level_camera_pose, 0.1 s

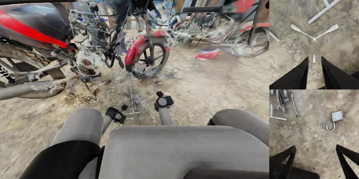R 219 575 348, -10 95 30, 94 0 33, 89. L -114 666 278, 12 97 23, 89 0 -46, 27. Base. Camera 748, 0 72 70, 100 0 0
R555644337490595530594500533089 L472666320512597523589500454027 B500500500

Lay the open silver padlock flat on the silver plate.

L471666320513597523589500454027 B510501498
